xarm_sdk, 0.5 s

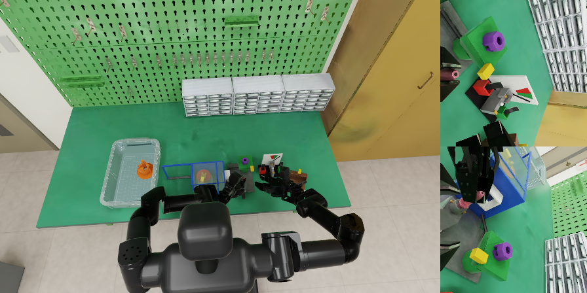R 438 -284 165, 59 69 -42, 63 -72 -31, 55. L 462 -198 144, 65 -59 -47, -67 -74 0, 12. Camera -109 -39 1425, 53 -3 -85, -8 -100 -1
right.set_servo_cartesian([438.3, -284.3, 165.1, -143.4, -58.8, 8.8])
right.set_gripper_position(442)
left.set_servo_cartesian([462.5, -197.7, 144.4, -179.9, -62.0, -42.2])
left.set_gripper_position(98)

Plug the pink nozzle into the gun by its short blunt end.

right.set_servo_cartesian([438.1, -284.4, 164.9, -143.2, -58.8, 8.6])
right.set_gripper_position(451)
left.set_servo_cartesian([462.8, -197.6, 135.9, -180.4, -61.8, -41.8])
left.set_gripper_position(276)
